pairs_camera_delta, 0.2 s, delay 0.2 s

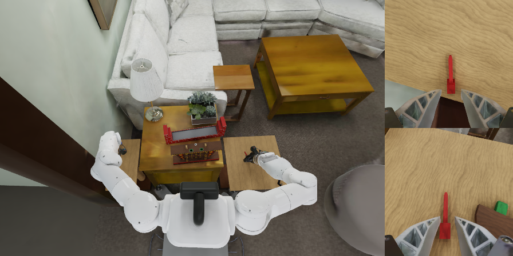R 405 207 1448, -14 2 99, 95 -26 14, 26. L -541 241 1405, -23 58 79, 43 78 -45, 26. Camera 1389, -1 -50 -87

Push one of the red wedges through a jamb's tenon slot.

R: position x=-4 y=+3 z=+9 rotation rx=-0.3 ry=-0.2 rz=-0.3 grip=-26 | L: position x=+0 y=+0 z=+0 rotation rx=+0.0 ry=-0.1 rz=+0.0 grip=-1
